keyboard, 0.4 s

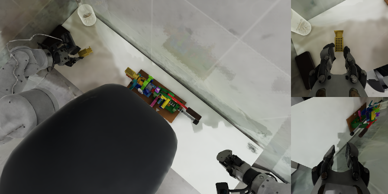R 288 822 -84, -51 74 44, -26 -62 74, 34. L -313 931 374, 63 68 39, 45 9 -89, 26. Camera 994, 0 98 18, 100 0 0

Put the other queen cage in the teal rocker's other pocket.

R> x1 L> d67 r27 s64 i14 e24 j1 x26
